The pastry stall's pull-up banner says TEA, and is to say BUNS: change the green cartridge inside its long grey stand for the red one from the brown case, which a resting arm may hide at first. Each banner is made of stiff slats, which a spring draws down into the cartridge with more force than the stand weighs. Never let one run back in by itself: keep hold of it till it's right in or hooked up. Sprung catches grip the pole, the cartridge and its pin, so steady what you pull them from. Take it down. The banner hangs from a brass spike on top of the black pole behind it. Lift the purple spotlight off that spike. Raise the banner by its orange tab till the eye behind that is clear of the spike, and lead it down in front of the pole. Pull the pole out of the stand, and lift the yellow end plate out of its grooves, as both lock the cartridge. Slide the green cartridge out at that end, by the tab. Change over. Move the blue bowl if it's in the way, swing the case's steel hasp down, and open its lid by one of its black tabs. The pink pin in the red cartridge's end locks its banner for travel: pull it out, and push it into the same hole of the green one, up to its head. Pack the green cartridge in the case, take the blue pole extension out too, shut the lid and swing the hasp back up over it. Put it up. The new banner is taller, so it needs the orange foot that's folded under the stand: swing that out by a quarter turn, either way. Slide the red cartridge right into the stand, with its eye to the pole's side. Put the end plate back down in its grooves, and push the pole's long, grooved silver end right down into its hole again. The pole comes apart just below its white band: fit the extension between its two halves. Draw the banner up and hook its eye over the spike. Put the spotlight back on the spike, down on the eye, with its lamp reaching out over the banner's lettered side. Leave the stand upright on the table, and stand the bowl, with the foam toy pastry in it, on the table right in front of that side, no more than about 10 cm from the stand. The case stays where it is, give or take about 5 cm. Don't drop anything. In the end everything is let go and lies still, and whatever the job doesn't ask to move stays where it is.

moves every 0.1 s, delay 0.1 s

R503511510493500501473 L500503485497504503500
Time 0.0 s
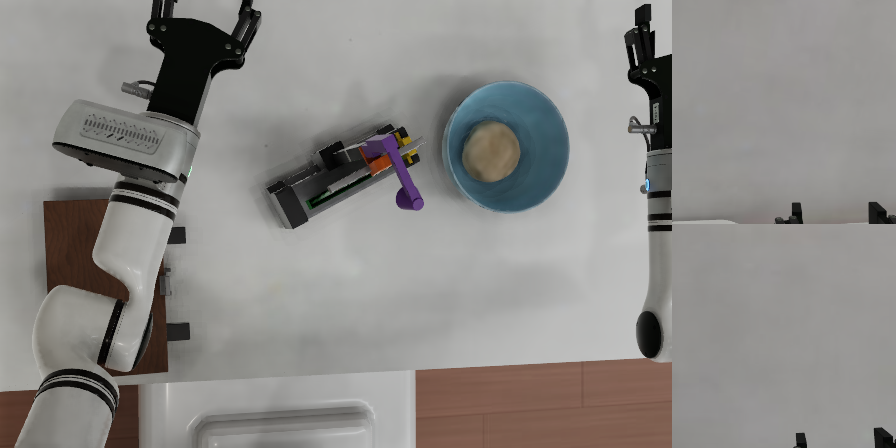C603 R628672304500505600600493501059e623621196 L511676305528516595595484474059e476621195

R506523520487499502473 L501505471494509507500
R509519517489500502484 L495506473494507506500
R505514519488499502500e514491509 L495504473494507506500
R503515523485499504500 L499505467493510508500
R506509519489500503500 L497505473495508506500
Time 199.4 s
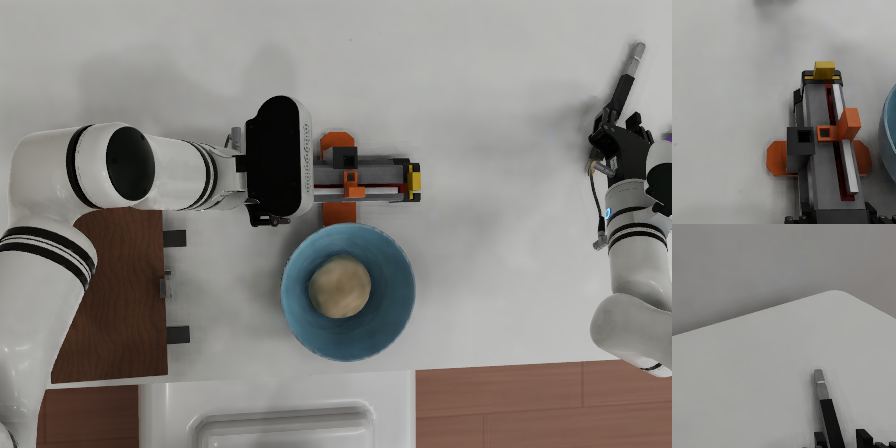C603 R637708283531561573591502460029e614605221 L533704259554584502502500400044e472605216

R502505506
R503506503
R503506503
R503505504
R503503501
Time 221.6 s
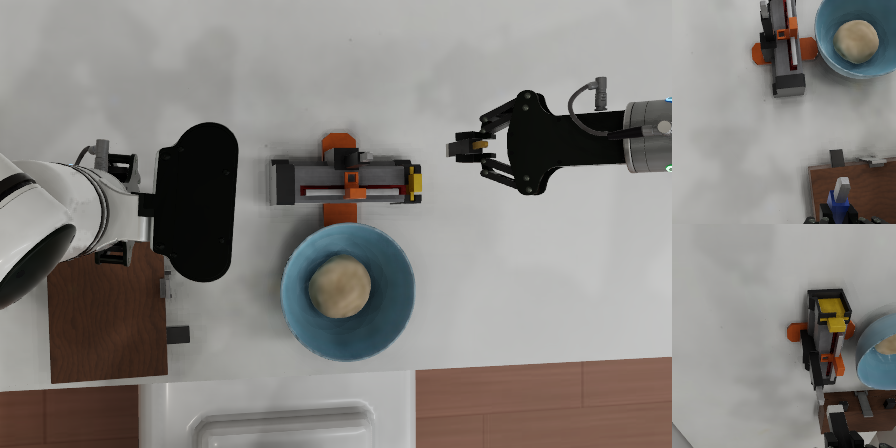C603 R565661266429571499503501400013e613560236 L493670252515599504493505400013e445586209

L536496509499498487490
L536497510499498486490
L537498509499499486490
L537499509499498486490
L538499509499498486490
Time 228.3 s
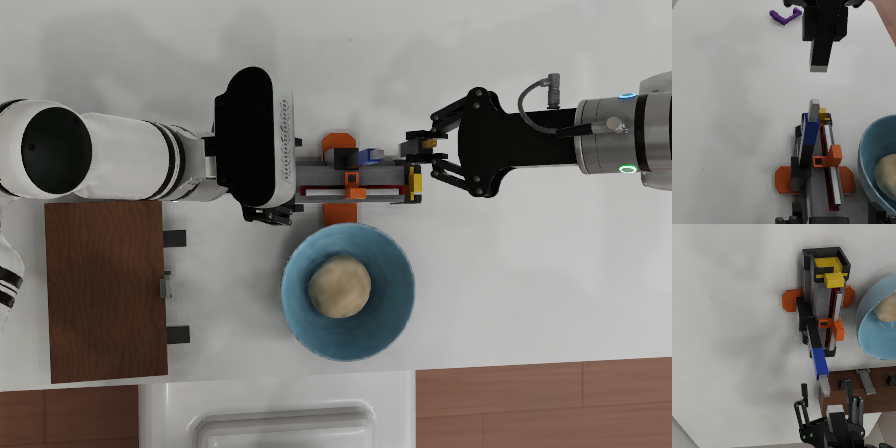C603 R550656265429570499501499400013e605554236 L530685260560580501502500400059e463605211

R495507499 L496518498501500504500
R498508499 L499518498
R498506499 L500514498
R498505500 L500512498499500502500
R498504500 L500510498
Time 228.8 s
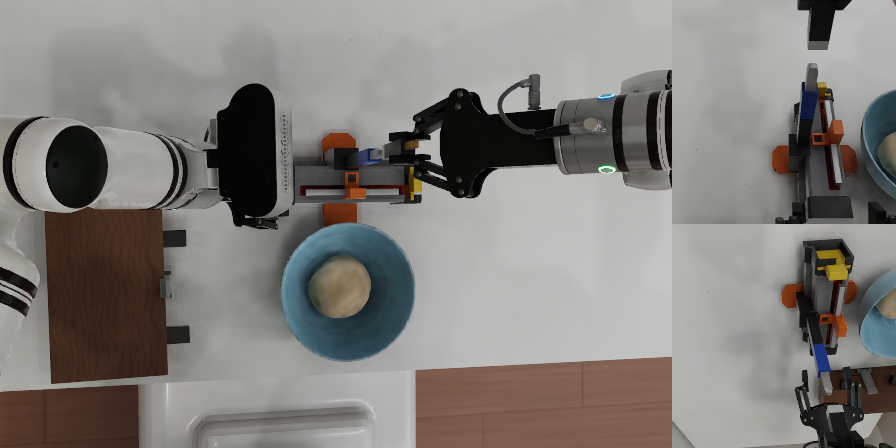C603 R548658265429570498502500400013e603555236 L528692259556583502502501400059e464606210

R499504500 L500508500
R499504499 L499509499
R499504499 L500508499500500501500
R498504499 L500507499
R498503500 L500505500
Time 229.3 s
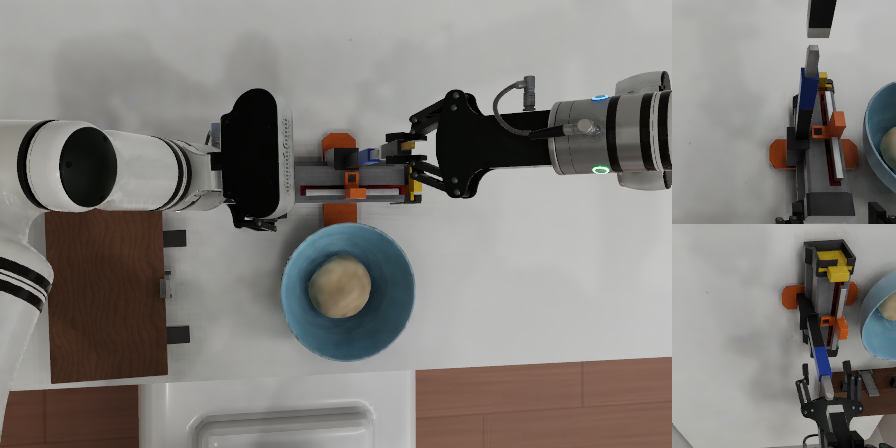C603 R548659265429570498502499400013e603557236 L528696258555583502502500400059e466607211

L500502500
hold
hold
hold
hold
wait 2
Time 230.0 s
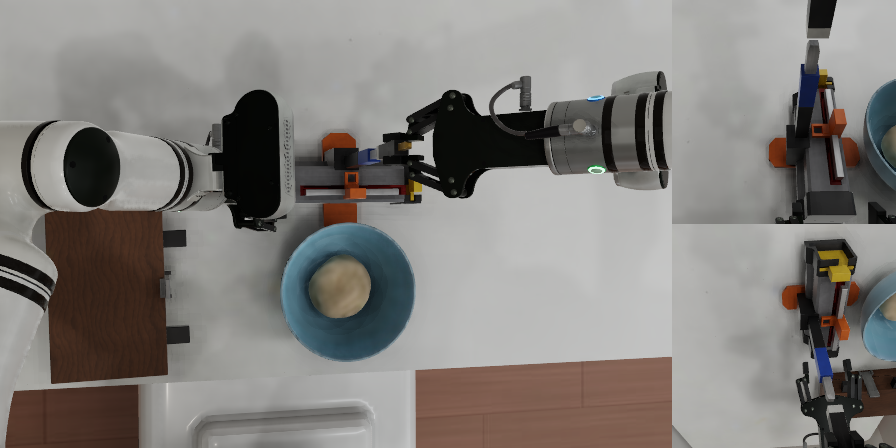C603 R547660265429571498502500400013e603558236 L528696258555584502502500400059e466607211

R501502500
R501504500
R501505500
R500506500
R500507500
R500507499
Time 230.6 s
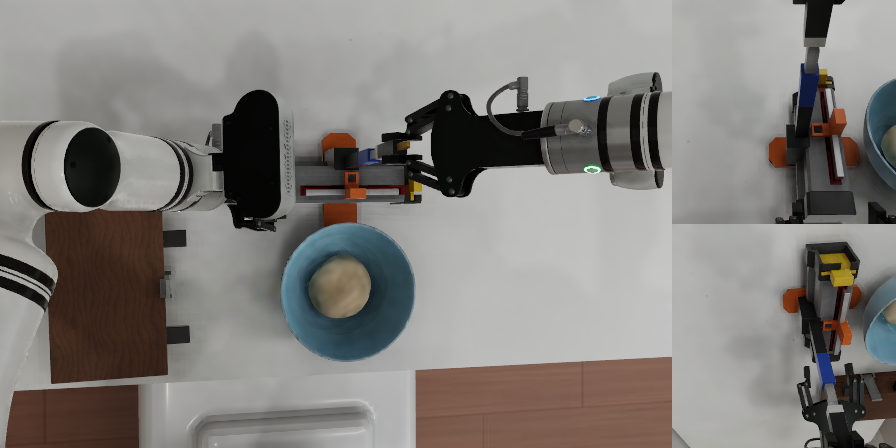C603 R548662265429570499502500400013e603559236 L528696258555584502502500400059e466607211

R500505499
R500505500
R500506500
R500506499
R500506500
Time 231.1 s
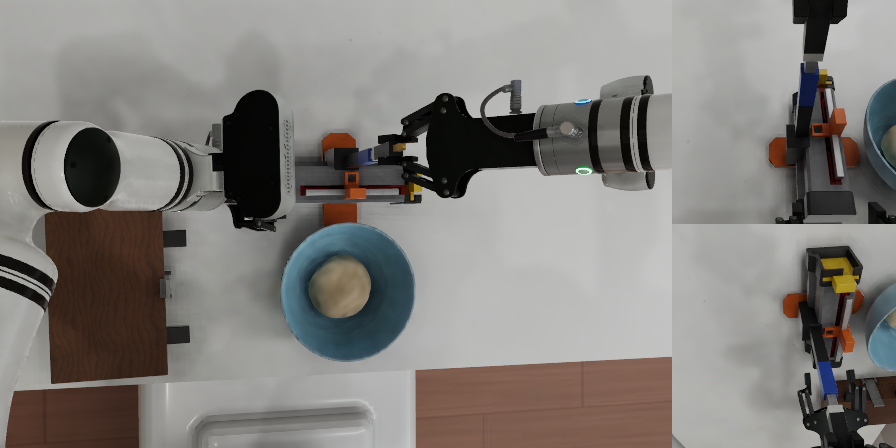C603 R548665265429571498502499400013e603562236 L528696258554584502502500400059e466607211

R500507500
R500506499
R500503499
hold
hold
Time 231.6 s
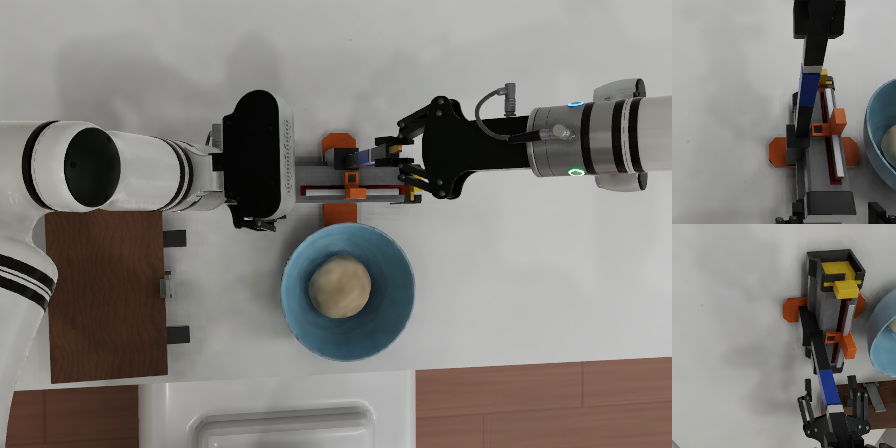C603 R548667265429571498502499400013e604565236 L528696258554584502502500400059e466607211

hold
R500500500501499500516
R500500500501500500516
R500500500500500500513
hold
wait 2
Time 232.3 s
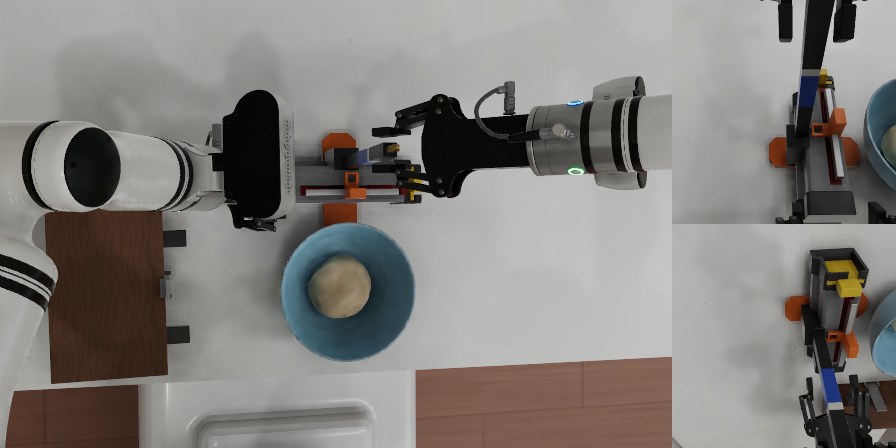C603 R547667265429570499502500400027e604564236 L528696258554584502502500400059e466607211

hold
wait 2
R512496501
R525492501
R526503497501501494500
R519516490501501489500
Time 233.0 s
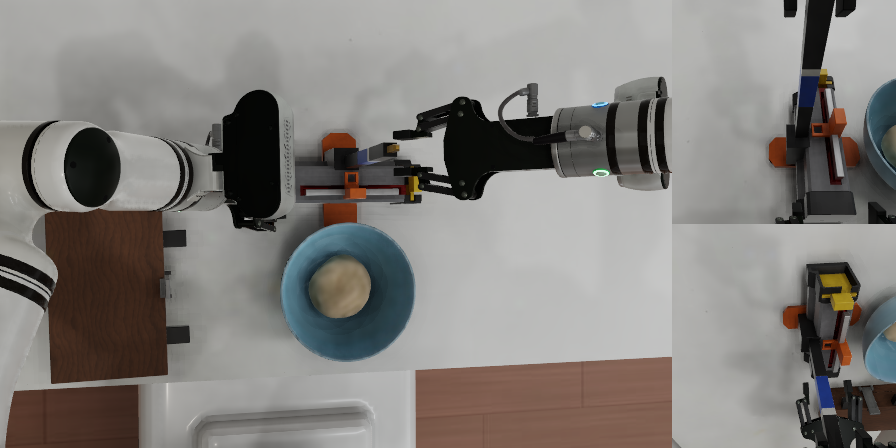C603 R554667264430572498503500400027e606563236 L528696258554584502502500400059e466607211

R509522486501500487490
R505524487501500487490
R501519488501500490493
R497516493501500494500
R494514496
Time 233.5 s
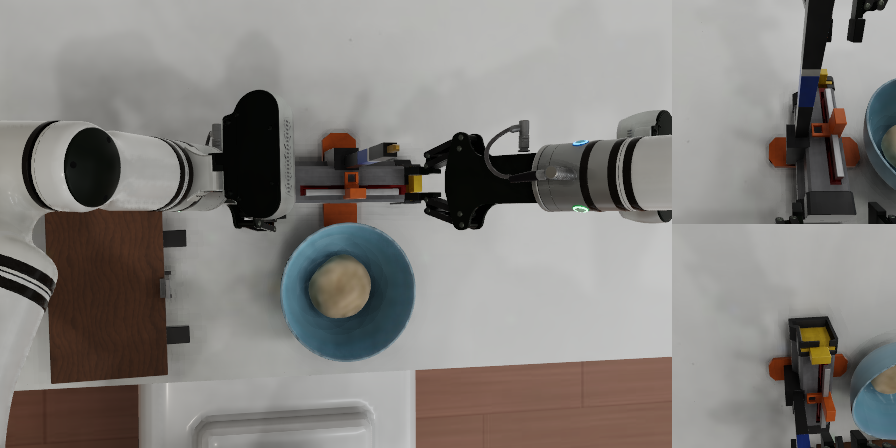C603 R558677258446584500502501400018e599559236 L528696258554584502502500400059e466607211

R493512497500499498500
R496510498
R497508499
R497508500500501499500
R497508499
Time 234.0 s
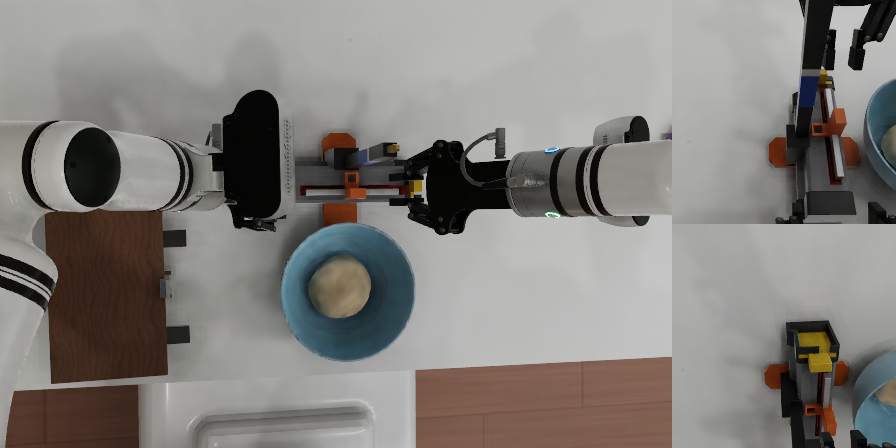C603 R556682257448586499503501400018e596562235 L528696258554584502502500400059e466607211

R496507498500500499500
R497507499
R497504499
R499502500
hold
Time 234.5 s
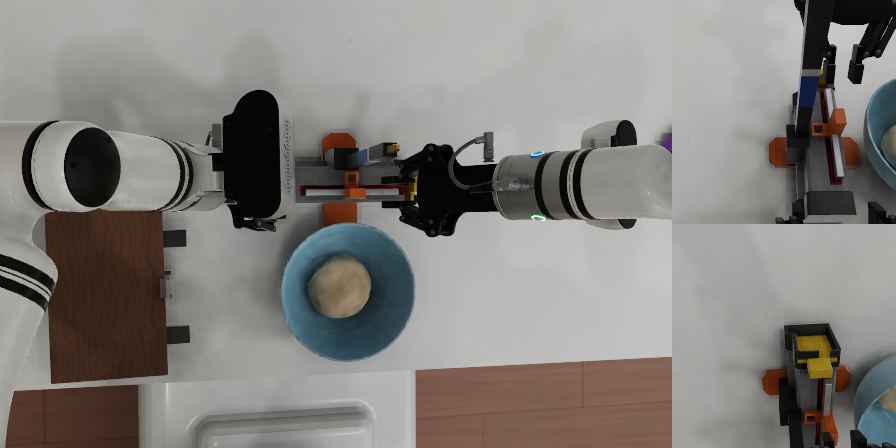C603 R555685256449586499503501400018e595565235 L528696258554584502502500400059e466607211

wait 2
R494506500 L504507500
R491512500500501499500 L507512501
R491513498 L508512500
R494508498 L506507500
R496506499 L505505500
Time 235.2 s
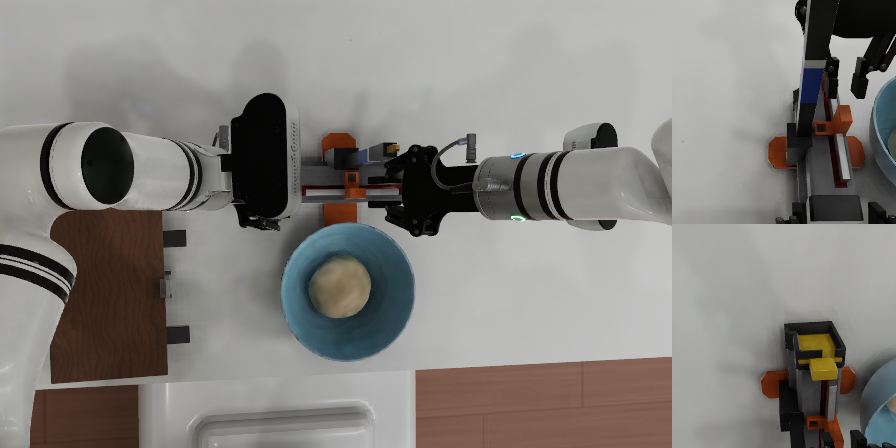C603 R553689256450587500502501400018e593568234 L530700259554584502502501400059e469608212

R496506500 L505505500
R496507500 L505505500
R497507500 L506505500
R497507500 L506505501
R497507500 L506505500
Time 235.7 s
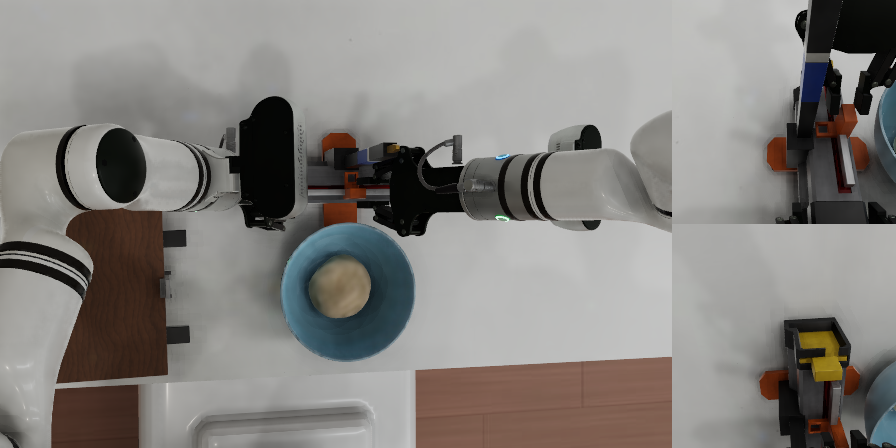C603 R550692256450587500502501400018e592571234 L532703258554584502502501400059e473609212

R499504499 L504503500
R501502499500500500482 L502501500500500500460
R501501500500501500482 L501499501500500500460
R500500501500501500490 L501499500500500500460
R500500501500500500490 L501500500500500500460
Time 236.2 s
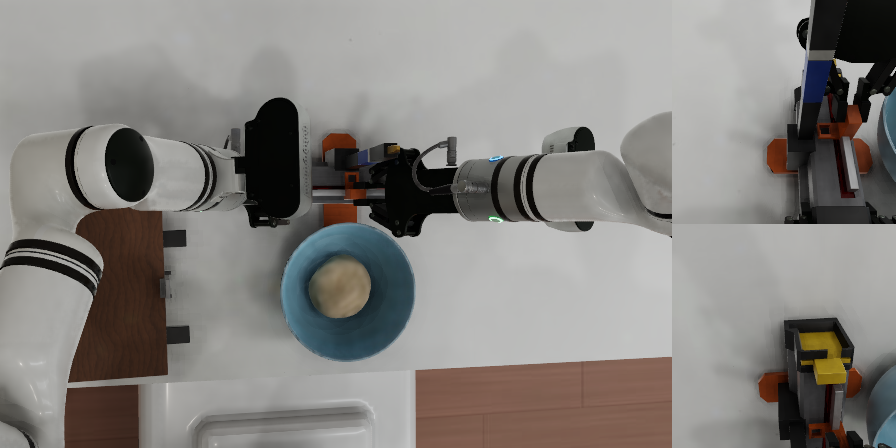C603 R550694256450587500502501400011e591573233 L533705258554584502502501400044e474610213

R500500501500500500490 L501500500500500500460
L501499500500500500460
hold
hold
hold
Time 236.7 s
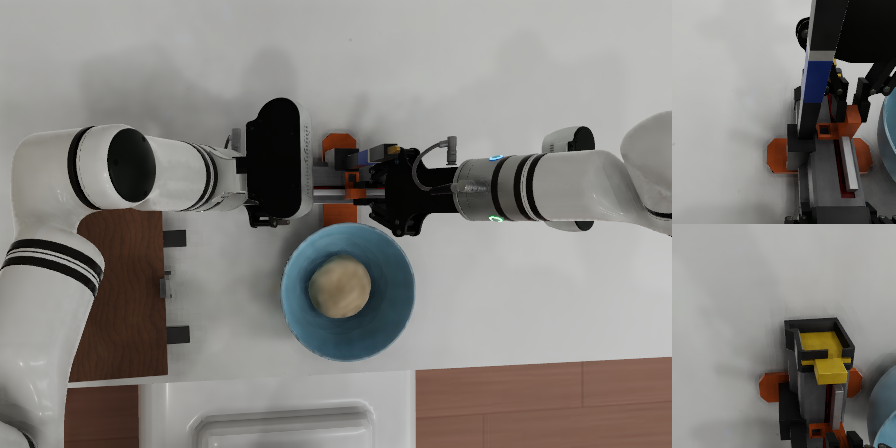C603 R550694256450587500502501400011e591572234 L533705258554584502502501400044e474610213

hold
R500491500
R499482500
R497465502
R495452502 L497502501
R495447503 L497502502
R495446503 L496503502
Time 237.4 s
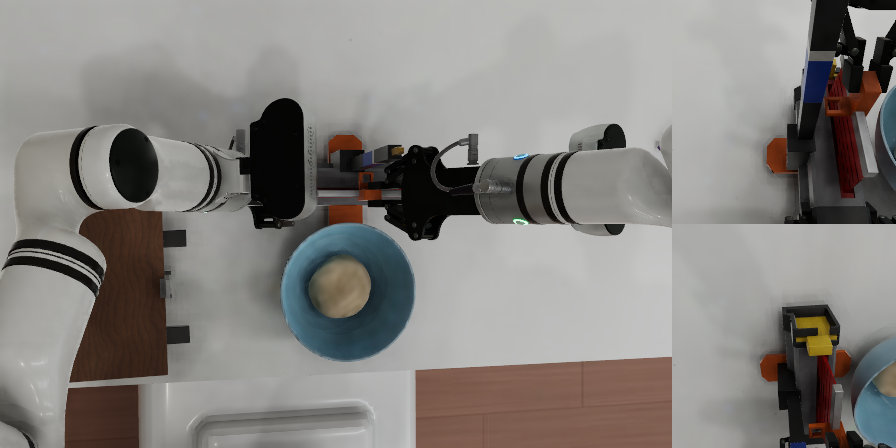C603 R551680256451587500501500400011e590559233 L534704258555584501501500400044e474610213

R495445502 L496503501
R495445502 L496503501
R495446502 L495503501
R495448502 L495503500
R495464506498499502490 L495503500
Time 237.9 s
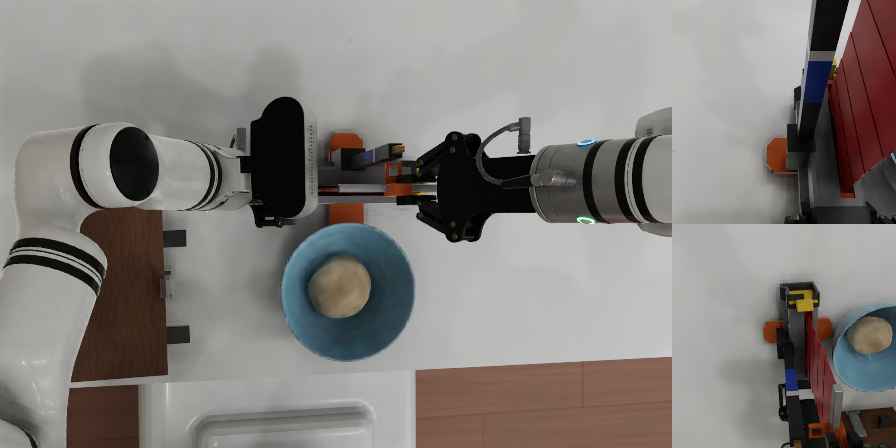C603 R550656256451587500501500400011e589539228 L535704258555584501502501400044e474610213

R495479509496499502490 L495503500
R496491509496499501490 L495503499
R497496507496499501490 L497503498
R497499507496499500490 L498502499
R498499507496499500490
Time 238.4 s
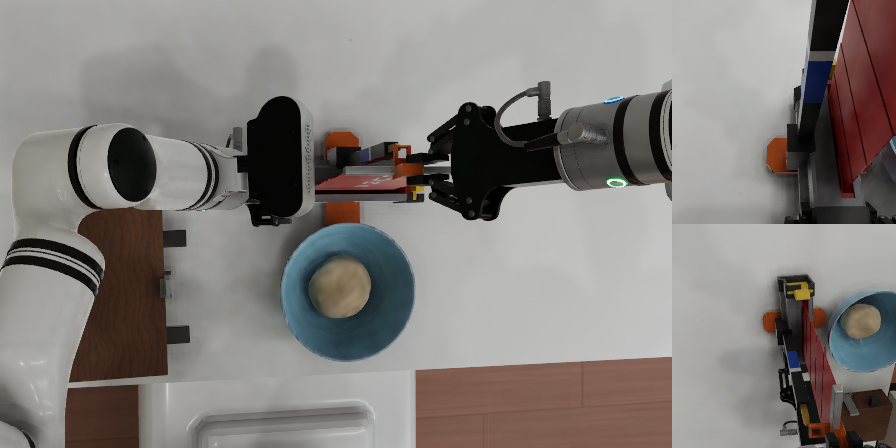C603 R550648259450586494501494400011e589538228 L533704259554584502502501400044e474610213

R499499503
hold
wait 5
R499500500
R500502500
R500505500
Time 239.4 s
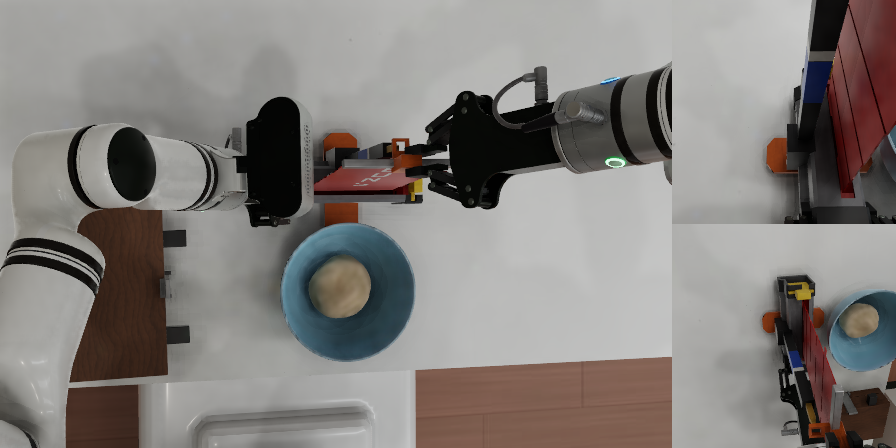C603 R549649261450586491502491400011e589542229 L533705259554584501502501400044e474610213

R499507500
R499508500
R499508500
R499507500
R499507500
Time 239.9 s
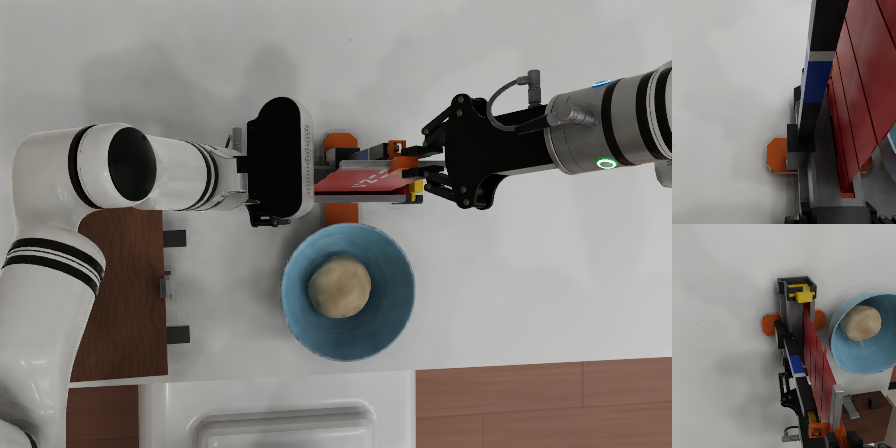C603 R549652261450586491502490400011e589544230 L533705259554584501502501400044e474610213

R499507500
R499507501
R499507501499500500490
R499508501
R499507500
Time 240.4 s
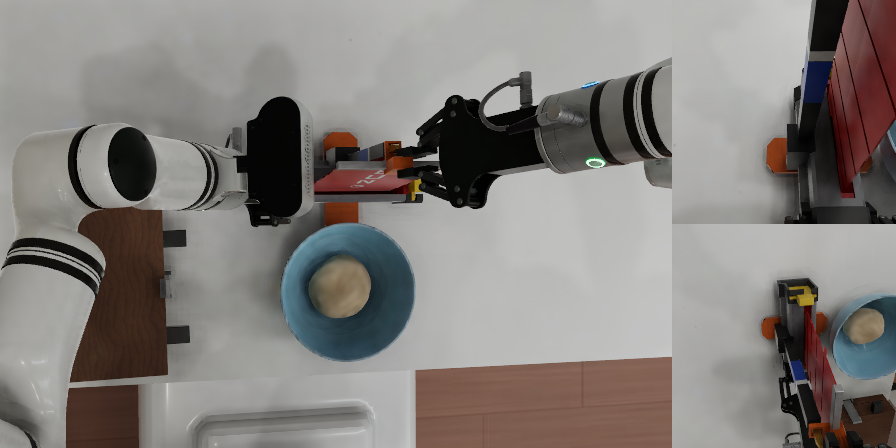C603 R549655261450586490502490401011e589546231 L533705259554584502502501400044e474610213

R499504500
R499502500
R500502500
R500502500
R500502500
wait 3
R500502499500500500514
R500502499500500500507
R501502500500500500505
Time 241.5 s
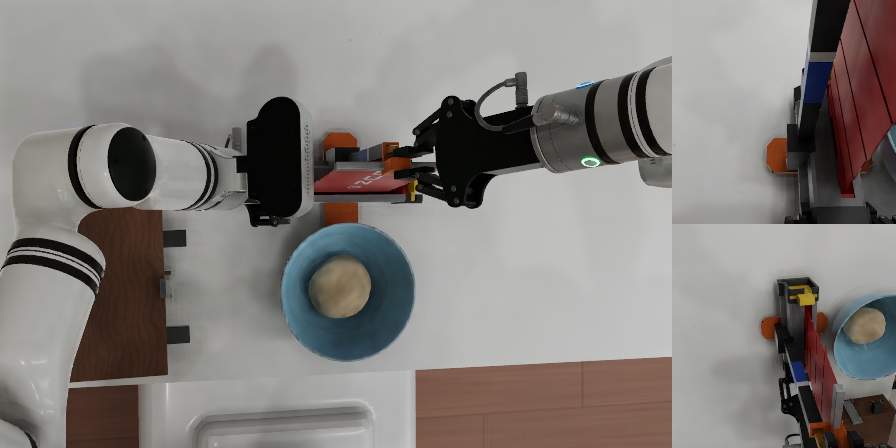C603 R549656261450586490502489401015e589547231 L533705259554584502502501400044e474610213

R502502500
R502502500
R502502500
R502502499
R502502499
R513492500
R524481501501500498500
R533488504506497496509
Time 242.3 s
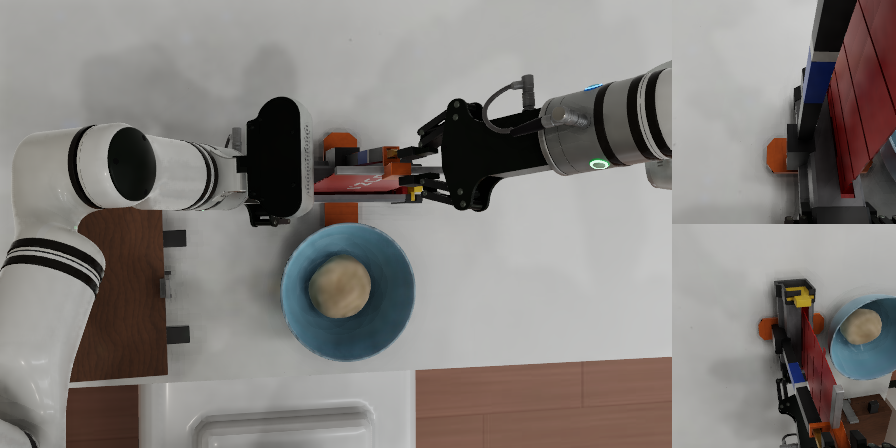C603 R552654260450586489502489401017e591546231 L533705259554584502502501400044e474610213

R536501503509494494509
R533507501507496494506
R531507502508496494500
R534509502510494493500
R533508502509495493500
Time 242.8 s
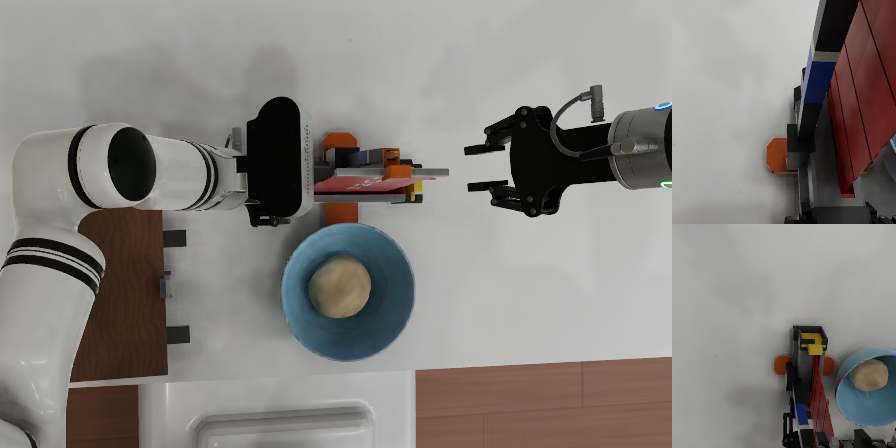C603 R568655261459591497512502401026e595539230 L533705259554584502502501400044e474610213

R533508502509495494500
R534510502510494494500
R532510501509496494500
R532510501509496494500
R535510501509496494500
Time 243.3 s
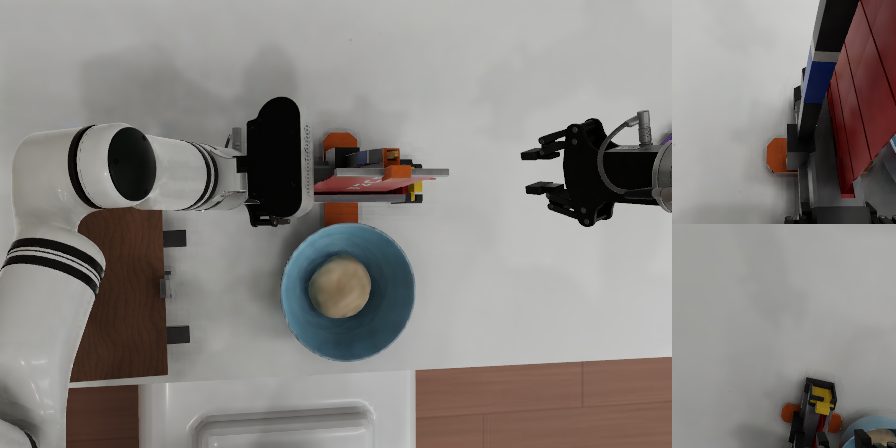C603 R584660261469595509525517405026e602535229 L533705259554584502502501400044e474610213

R534510500508497494500
R533510501508496494500
R535511501509496494500
R534510500508498494500
R535511500508499493500
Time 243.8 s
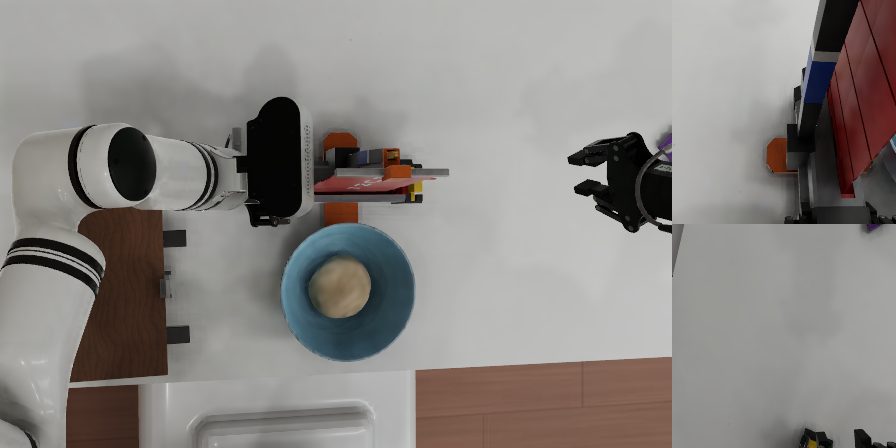C603 R600666261478595522539529413026e620536228 L533705259554584502502501400044e474610213

R537513502509496492500
R539512500507498492500
R537514501506497490500
R534515502506496488500
R529514501505497490500e518522494
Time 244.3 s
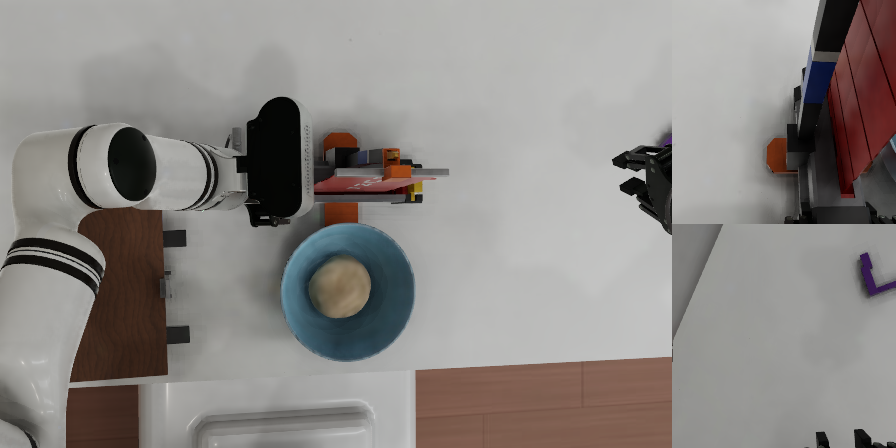C603 R616672262491594534550533420026e645547222 L533705259554584502502501400044e474610213

R525516501504497489500e510524498
R530519503504497485500
R520514503503497489500
R518514504502498488500
R524518507502498484500
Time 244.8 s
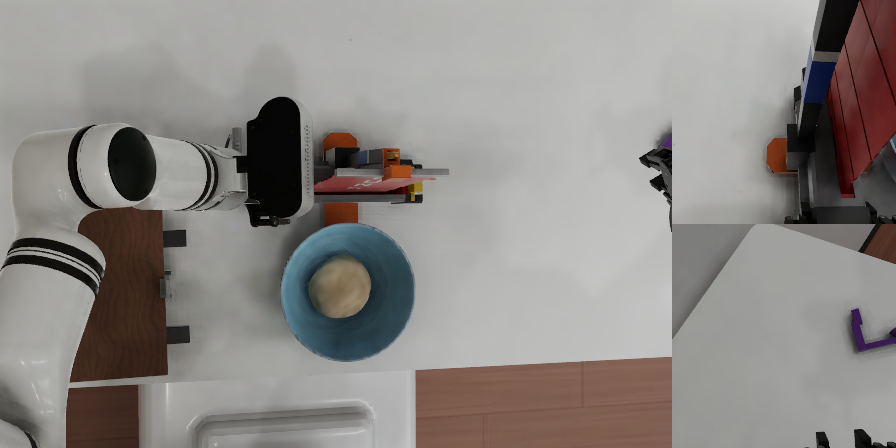C603 R629679264509591540560527425026e647558223 L533705259554584502502501400044e474610213

R525520508501498481500
R523520509501498481500
R521520509501498481500
R522520508501498481500
R520519509502498482500e475539501
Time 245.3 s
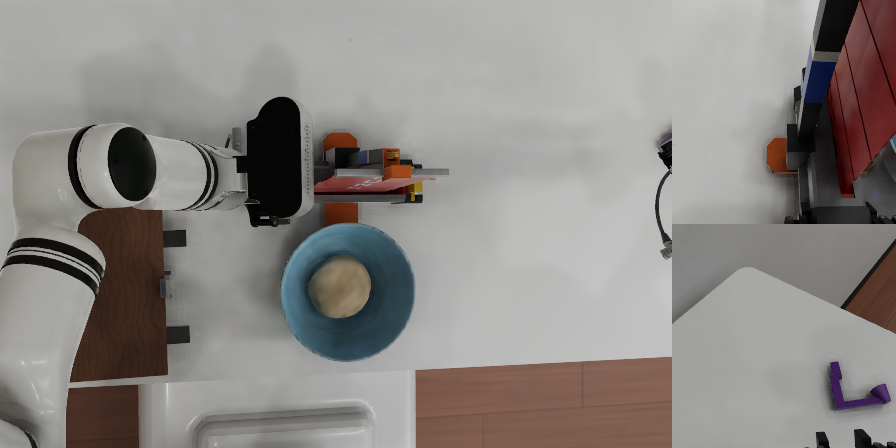C603 R643689268538583541567506426026e635573230 L533705259554584502502501400044e474610213

R518517507501498485500e480537497
R514514502500499489500
R509512502500499493500
R506513502500500496500
R505512502
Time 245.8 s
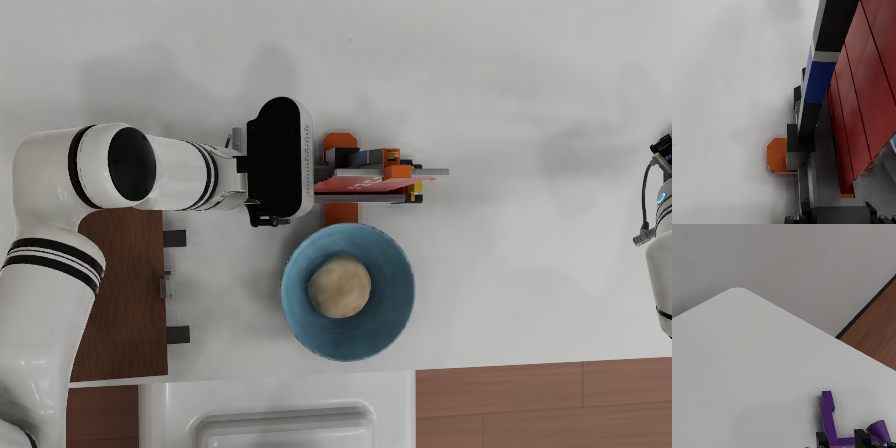C603 R651697271554572543568493427026e626587229 L533705259554584502502501400044e474610213

R504509501500499498500
R504507501
R503507501
R504507502500499498500
R504507501
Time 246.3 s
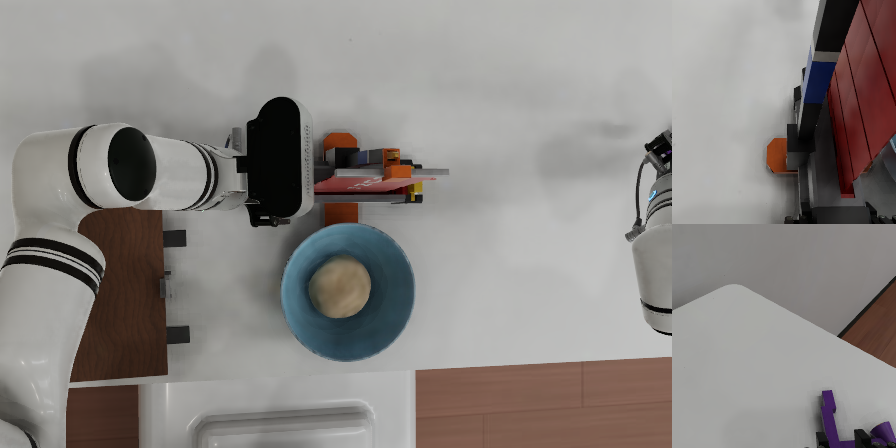C603 R653701272555571543568491427026e624592228 L533705259554584502502501400044e474610213

R502506500
R501503500
hold
hold
hold
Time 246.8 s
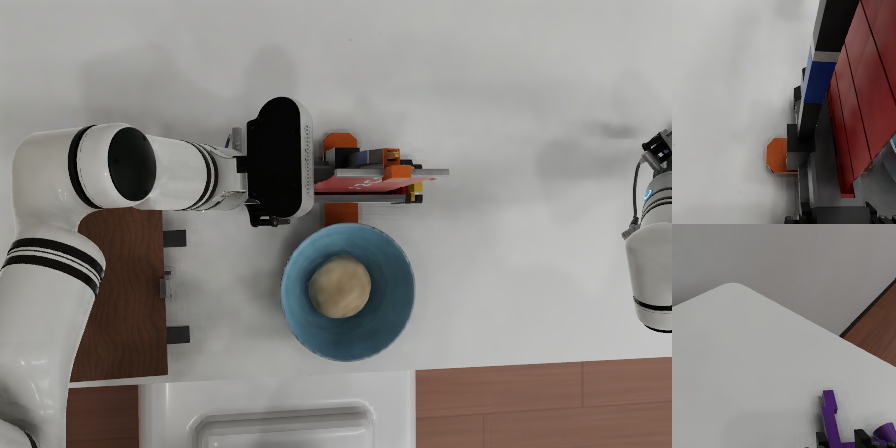C603 R654703272556570544568490428026e623595226 L533705259554584502502501400044e474610213

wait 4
R505506504
R510512507500501499500
R511512506
R505509503
R505507503
R505507503
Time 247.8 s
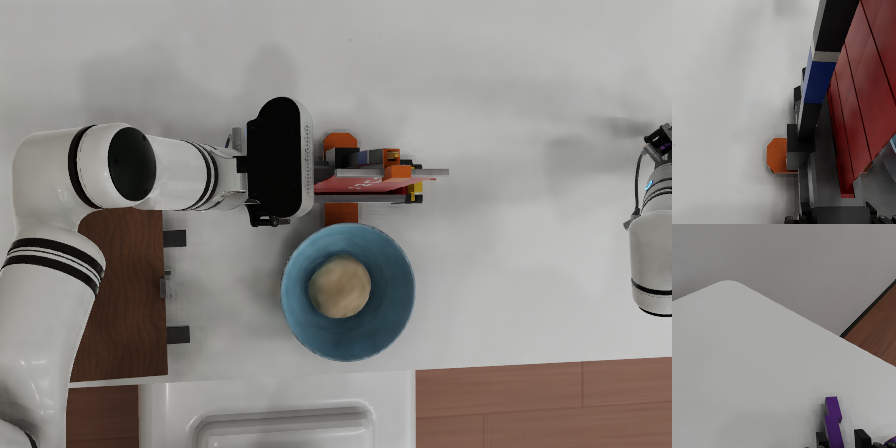C603 R657707275557570543568489427026e622599224 L533705259554584502502501400044e474610213

R505506502
R502504501
R503504502
R503505503
R504505503
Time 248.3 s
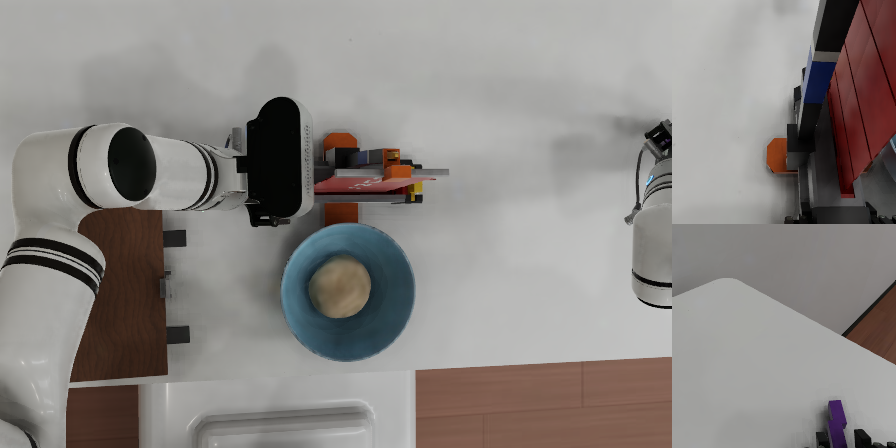C603 R660710276557570543568489428026e621602222 L533705259554584502502501400044e474610213

R502504502
R501502500501501500475
R500501499500500500475
R500501499500500500487
R500500500500500500490
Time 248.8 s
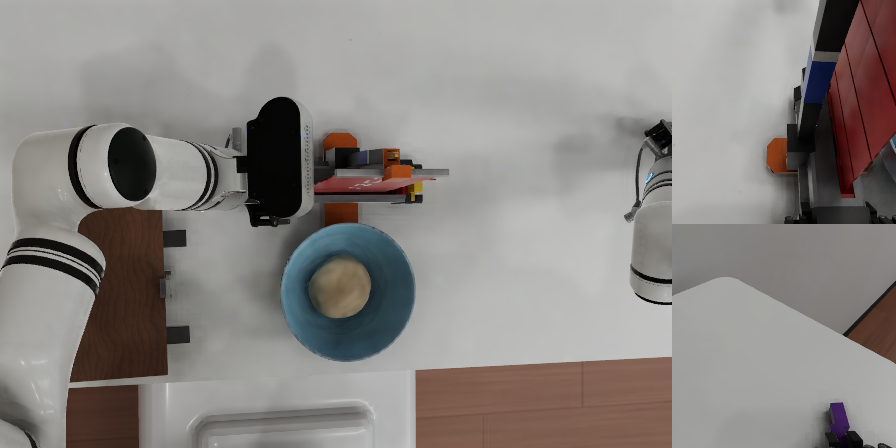C603 R660711277557570543568489428011e620604221 L533705259554584502502501400044e474610213

R500500500500500500490
R500500500500500501490
hold
hold
hold
hold
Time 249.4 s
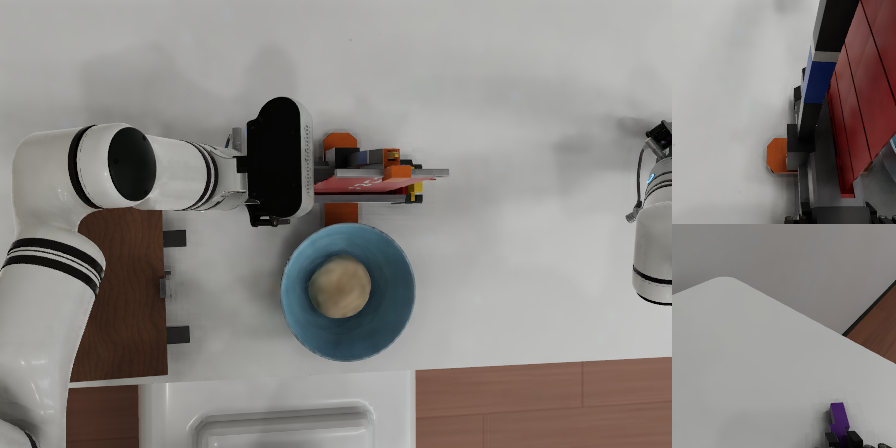C603 R661711277557570543568490427011e622602222 L533705259554584502502501400044e474610213

R498481500
R496461500500501501490
R490448505498503505490
R479449505497505510490
R469456503496506514490
R465461501495507516490
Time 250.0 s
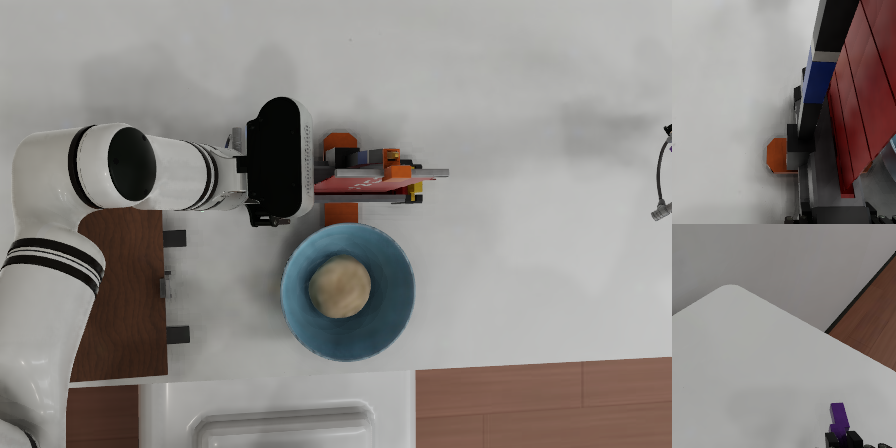C603 R652694275549579536565494424011e629581230 L533705259554584502502501400044e474610213

R463463501495508517490
R463463502496508517490
R463464501496508516490e516467493
R463464500495508516490e516473492
R464464498494508517490
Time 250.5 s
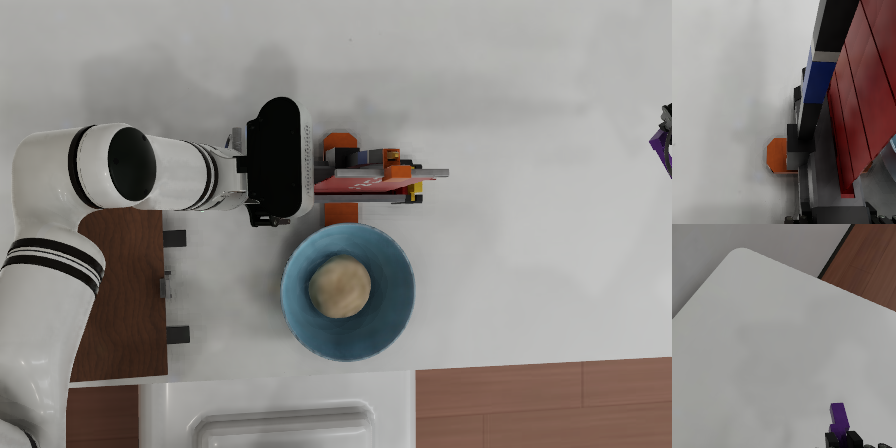C603 R631677274526594522555504417011e636560230 L533705259554584502502501400044e474610213

R465464499495509517490
R465465499495509516490
R464466497494508516490
R462468496494508516490
R462470496494508516490
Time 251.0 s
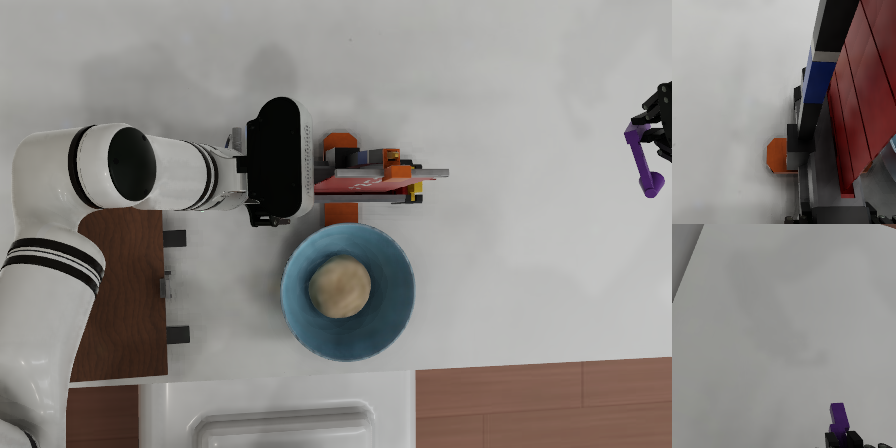C603 R610660272497599510541510409011e641552226 L533705259554584502502501400044e474610213

R465476496494507514490
R469481496495506512490
R474486495495505510490
R472489494495505511490
R470490494495505512490
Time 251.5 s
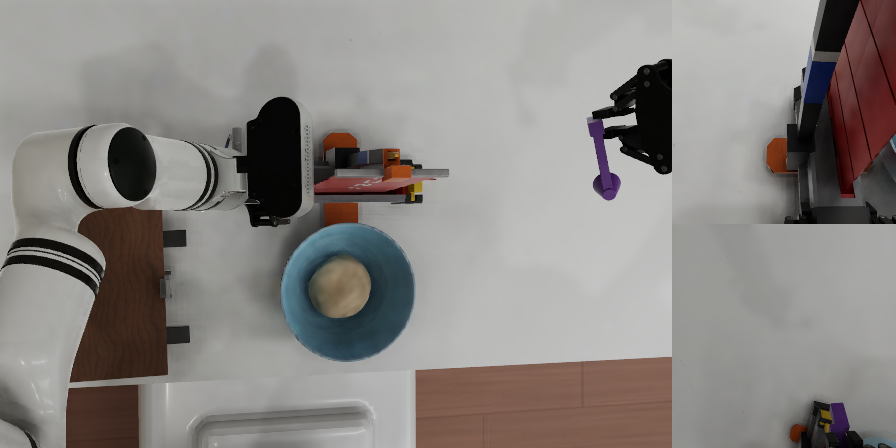C603 R592649271474596503527511404011e642552226 L533705259554584502502501400044e474610213

R471490493495504511490
R471492493496504510490
R467493493495505511490
R468494494495505511490
R468494494495505511490
